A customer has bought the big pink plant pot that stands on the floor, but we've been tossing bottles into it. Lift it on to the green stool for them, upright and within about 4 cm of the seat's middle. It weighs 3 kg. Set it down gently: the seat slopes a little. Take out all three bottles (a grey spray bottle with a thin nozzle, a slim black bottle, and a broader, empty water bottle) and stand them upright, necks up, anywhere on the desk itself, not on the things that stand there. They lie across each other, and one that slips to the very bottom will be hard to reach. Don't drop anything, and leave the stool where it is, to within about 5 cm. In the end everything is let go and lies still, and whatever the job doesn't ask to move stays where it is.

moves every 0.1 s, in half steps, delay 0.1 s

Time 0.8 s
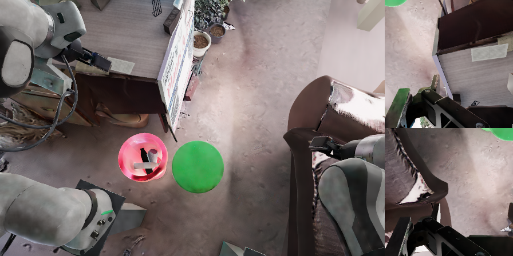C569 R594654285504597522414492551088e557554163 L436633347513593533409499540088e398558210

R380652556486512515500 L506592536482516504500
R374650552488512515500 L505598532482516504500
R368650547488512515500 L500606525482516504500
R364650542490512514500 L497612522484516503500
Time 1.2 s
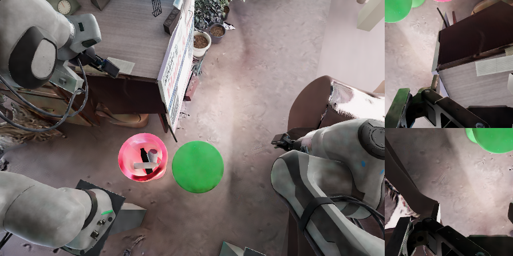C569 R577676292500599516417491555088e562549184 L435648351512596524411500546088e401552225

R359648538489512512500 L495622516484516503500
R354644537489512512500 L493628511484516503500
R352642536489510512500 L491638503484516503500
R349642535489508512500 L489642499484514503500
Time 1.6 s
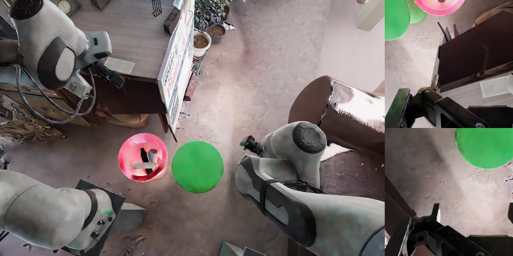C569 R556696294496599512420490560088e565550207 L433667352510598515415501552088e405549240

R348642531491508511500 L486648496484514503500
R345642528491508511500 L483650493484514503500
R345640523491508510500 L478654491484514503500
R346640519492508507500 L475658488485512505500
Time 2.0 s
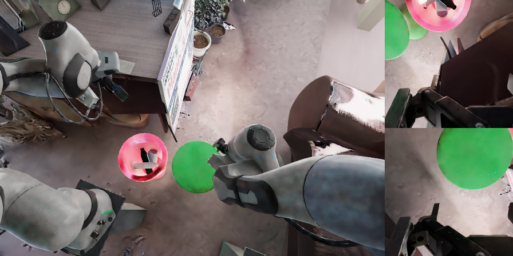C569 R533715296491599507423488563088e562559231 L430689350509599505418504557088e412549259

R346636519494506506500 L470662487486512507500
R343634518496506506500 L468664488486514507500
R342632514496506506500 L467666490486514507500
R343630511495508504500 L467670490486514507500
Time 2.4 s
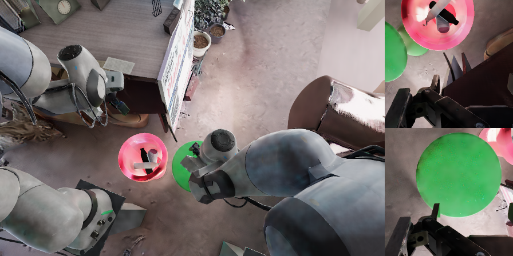C569 R509733296487599503425488565088e549573246 L425713345506600497421506561088e422556280

R341628510495508504500 L464676487486512507500
R339628511498508505500 L461678484486512507500
R336626508498508505500 L460682482487512505500
R335626506498508505500 L461682479487512505500
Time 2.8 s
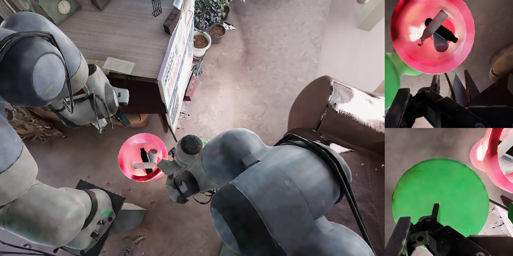C569 R486750294485599500426489566088e534590253 L419738341501599489425508566088e427572302

R341620506497508503500 L463676479488510502500
R347616504497508503500 L465670478488510502500
R373596506496508501500 L473642484492508501500
R397580508498508501500 L480614490494508500500
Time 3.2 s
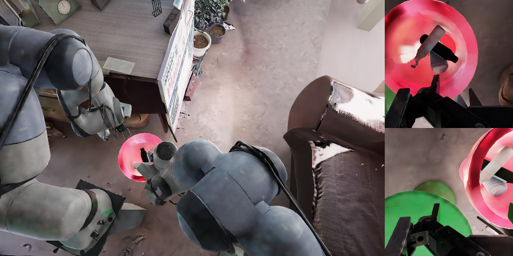C569 R463765292482598499428488568088e522607254 L413763336498598482427511568088e425591318

R438552511498506501500 L489570499497506499500
R468530513 L498532505
R490514514 L501506510
R499504511497506497500 L503492508
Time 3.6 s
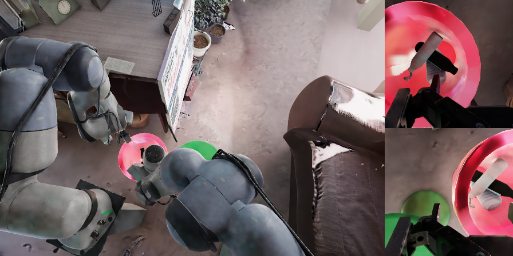C569 R455772293481598499428487568088e517616253 L412773335497598480428512568088e424602323

R500502506497504497500 L502488506
L503488501
L503488501
L502488499
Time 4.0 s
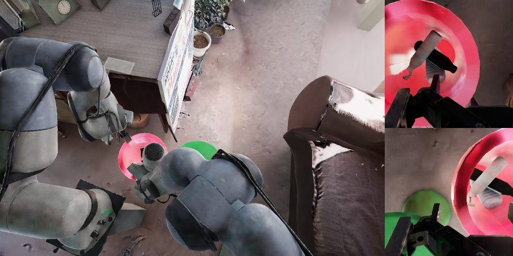C569 R455771294482598498429488569088e517616253 L412773336498598480429512569088e424602323

L500488500
L499490496
L500492494
L501494491
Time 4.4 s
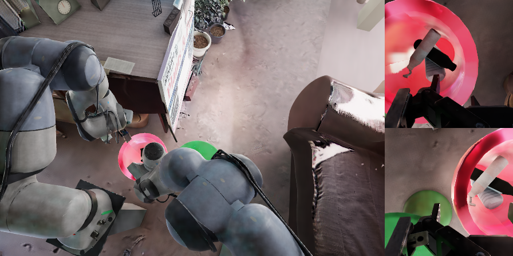C569 R455772294483598498429489570088e517616253 L412772336498598481429512570088e423601323

L502498493
hold
hold
hold
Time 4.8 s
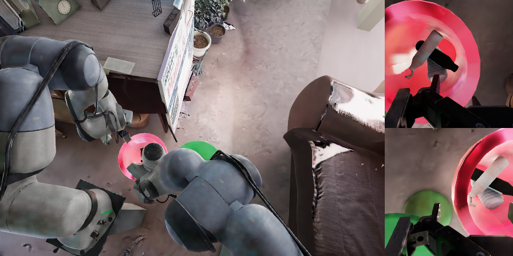C569 R455772294483598498429489570088e516618253 L412771335498598481429513570088e423601323

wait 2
R501524504501498502492 L497528503501498502492
R503552509501496502492 L495556504501494502492
R505580513501494502486 L495586504501492502486
R504600518501492502494 L494612506501490502493
R502590518503490501494 L492612509501490502494
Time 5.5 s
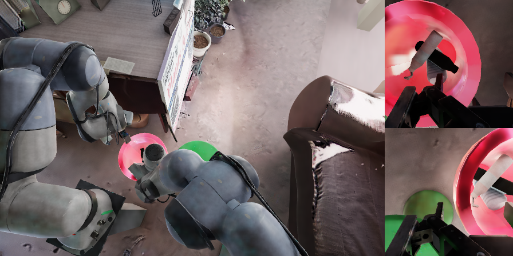C569 R456779294483599498429490570075e516624253 L412776335498598480429513569075e422606324

R498588520503490501500 L495616510501492502500
R496578518501490504500 L495608510503492501500
R494564515501492504500 L498594511503494501500
R494556513501492502500 L499584511503494501500
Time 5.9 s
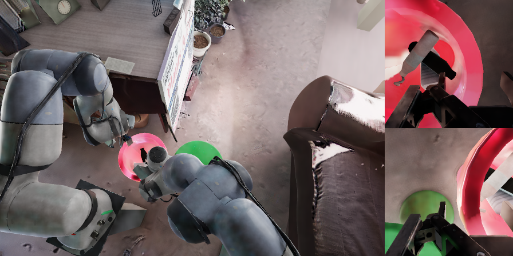C569 R457792295483599498428489569074e516635253 L411788335498598480427513568074e421617327

R495548510501494502500 L499574509
R494540508501494502500 L501564508
R494530506501494502500 L500554506
R493526504501492502500 L499548504
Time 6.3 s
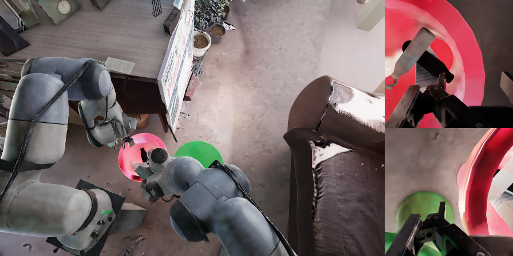C569 R457798296483599498428489569074e517643253 L411795336498598480427513567074e421624328

R493522504501492502500 L499546503
R493520504501492502500 L499544503
R494520502501494502500 L498544501
R494522502501494502500 L498546501
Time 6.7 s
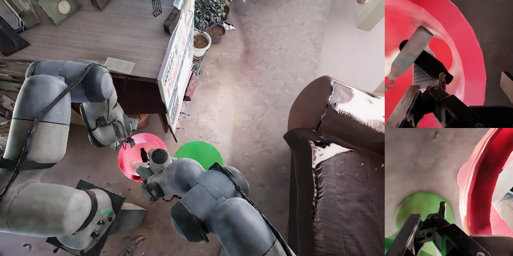C569 R457801296483599498428489569074e517647252 L411798336498598480427513567074e421627328

R494518502501494502500 L498542501
R494512502501494502500 L498536501
R494506502501492502500 L498530501
R496502501501492502500 L498526501
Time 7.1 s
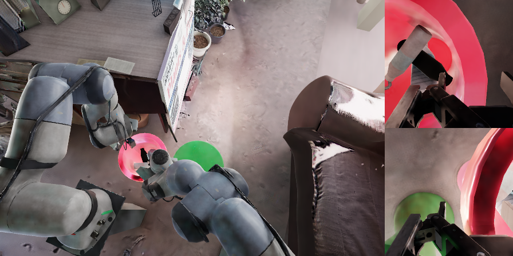C569 R457803296483599498428489569074e517649251 L411800336498598480427513567074e421630328

R496500501500492500500 L498522501
R496500501500494500460 L497520499502496499460
R496500501500494500460 L497516499500498500460
R497500499501496502460 L499510498500498500460
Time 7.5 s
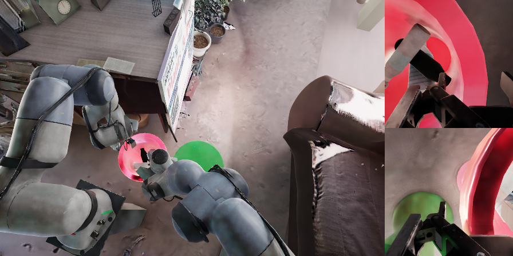C569 R456803297483599498427489567058e517649251 L411803336499598481426512566059e420632328

R499502498501498502460 L500502500500500500460
R499502498498500501460 L501498502500500500460
R501502497498500501464 L498492505500500500464
R501502497498500501464 L498492505500500500464
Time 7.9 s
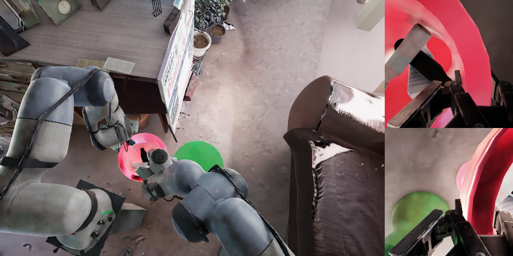C569 R456803297483599498426488566037e517649251 L411804336499598481426512566037e420633328

R501502497498500501464 L498492505500500500464
L498492505
L498492505
L498492505
L498492505
L498492505
L498492505
L498492505
L498492505
L498492505
L498492505
L498492505
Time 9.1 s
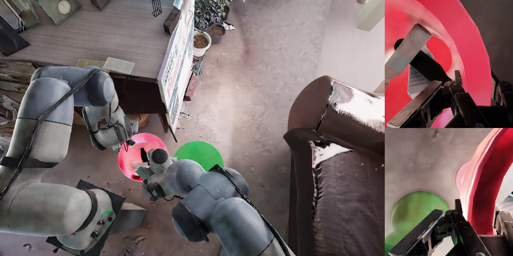C569 R456803297483598498426489566037e518649252 L411804336499598481426512566037e420633328

L498492505
L497492503
L497492503
R501490497 L497480503
R501476497 L498468505
R502456499 L498448505
R502436499 L498426505
R503410501 L498402507
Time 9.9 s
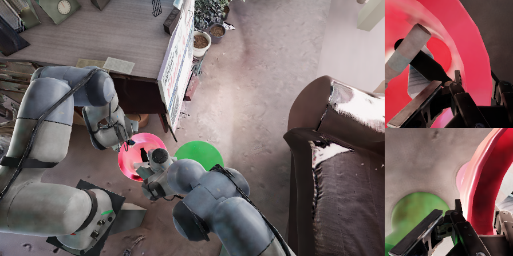C569 R456803297482598498426488566037e518648252 L411803336499598481426512566037e420631328

R504388501 L499380504
R509372497 L504366501
R514362491 L509358497
R517360488 L513358494
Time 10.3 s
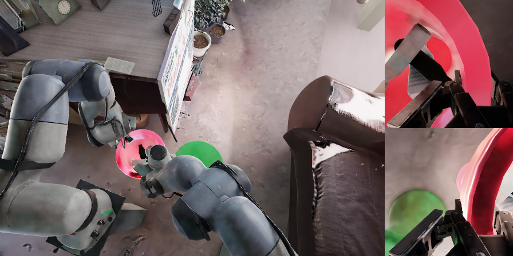C569 R454793300482598499426487566037e518641254 L409793339498598483426510566037e420622328

R521360487 L516360490
R522364484 L518362492
R525364485 L520364491
R525366487 L523366494
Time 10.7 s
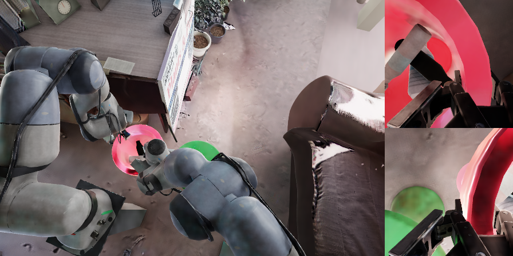C569 R454780302481598499426487566037e518628255 L409779341498598482426510566037e421609326

R525366487 L524366496
R526364489 L525366498
R526364489 L525366498
R526364491 L525366500
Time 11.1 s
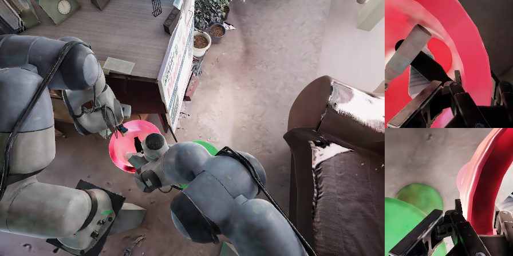C569 R455767304482598499426487565037e520616255 L410767342498598481426511566037e423597321

R526364491 L526366502
R526364491 L526366502
R526364491 L527366504
R525364492 L527366505
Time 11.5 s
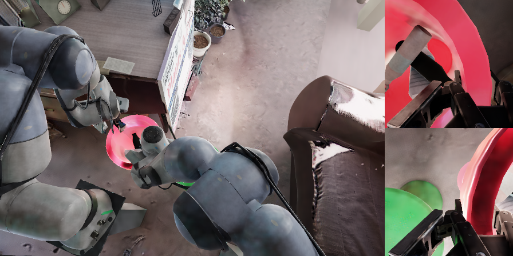C569 R456755305482598498425488565036e522605254 L410754343497598480426511566037e425586315

R525364492 L528366507
R525364492 L528366507
R525364492 L529366509
R523364492498506501490 L529366509
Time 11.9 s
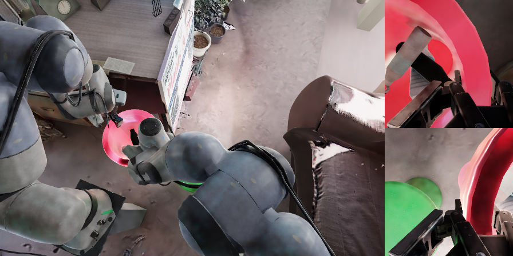C569 R457742307483599498424488564036e525596252 L411741344496598479426511566037e427575307

R522362490498506501490 L529366511
R522362490498508501490 L529366511502500495490
R521362488498508501490 L530366513504500494490
R520360489499508503490 L530366513504500492490
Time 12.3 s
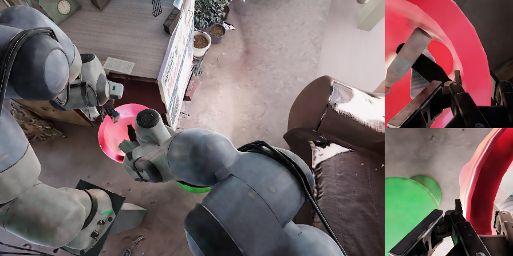C569 R457729308484599497424489564036e528587248 L411728345495598479425511566037e426566297

R520360489499508503490 L530366515504500492490
R519356487499508503490 L530362515506500492490
R521352487499508503490 L532358514506500492490
R528348484501508504490 L540354512506500492490
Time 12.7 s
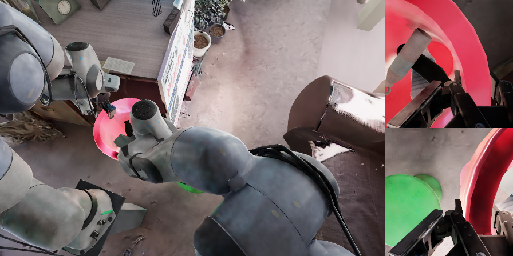C569 R458716308484599497423490563036e532579244 L411715345495597478425511565037e422559287

R537344483501508504490 L548350511506500492490
R554346479501508504490 L566350509506500492490
R570346476499508504490 L582352506506500492490
R590354471499508504490 L602360501508500491490
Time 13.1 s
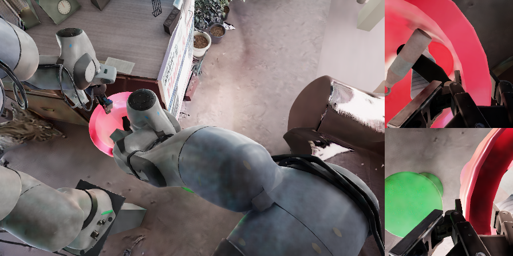C569 R462701308485599497423490563036e537570238 L414700343495597477424511564037e417553274

R574384475501510504490 L589390506508502491490
R584390473502510506490 L597394505508502493490
R588402472502510506490 L601406504506502494490
R596406471503508508490 L608410501506500494490
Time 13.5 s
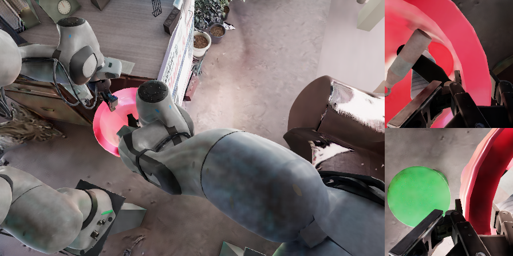C569 R472691305485599496422491562036e544562231 L424690340496597478424512564037e414550265

R596410471503508508490 L609414503506500494490
R602414469503508508490 L615418503506500494490
R603418469502508506490 L619422501506500494490
R602422469502510506490 L618428504506500492490
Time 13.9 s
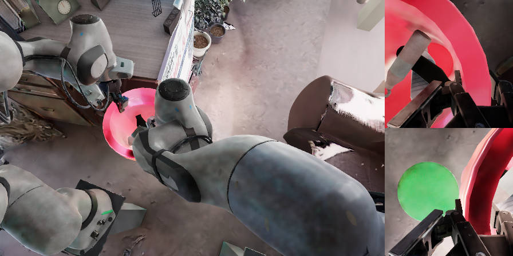C569 R485687303485599494421491560036e549558225 L436686336495597477423510563037e414549261

R605428468504510505490 L621434503508500491490
R500500500500500500490 L500500500500500500490
R500500500500500500490 L500500500500500500490
R487492506 L477500508
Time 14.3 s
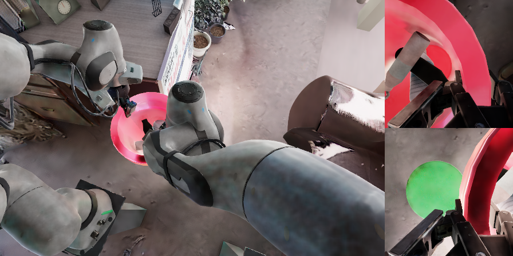C569 R489689299486599491419493558036e551557224 L439688331493597475421510560036e414549260

R491484511 L476490521
R503472520507506502490 L491478535505506496490
R514464527509508501490 L503470546507508496490
R520460527509508501490 L510466547507510496490
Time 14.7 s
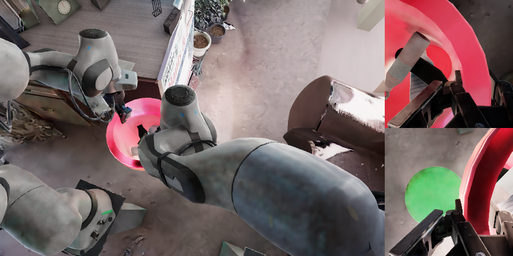C569 R485692298486598489418494556036e550558226 L434692328493596473419510558036e414549260

R520458527509508501490 L512466547507510496490
R521460524509508501490 L511466545507510496490
R520460521506508500490 L510468541505510496490
R518464515506506500490 L508472535505510496490
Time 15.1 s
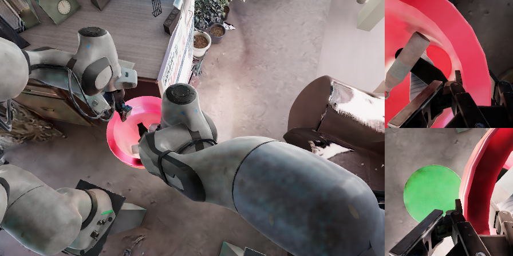C569 R486691300485598491418493557036e550558226 L435690331493597475419509558036e414549260

R517468507504506499490 L506476523503508497490
R514474497 L503484514499508498490
R514478491 L500488506499506498490
R514480491 L500488506499506498490
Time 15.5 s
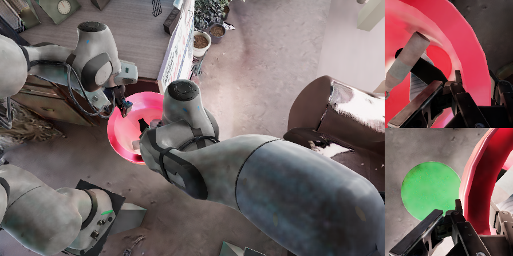C569 R486690302484598492419492558036e550558226 L435689333493597477420509559036e414549260

R514480491 L500488506499506498490
R514480491 L499488504499506498490
R514482491 L499490504499506498490
R513482489 L499490503
R513482489 L499490503
R513468489 L501476502
R515454488 L501462502
R523434486 L508442499
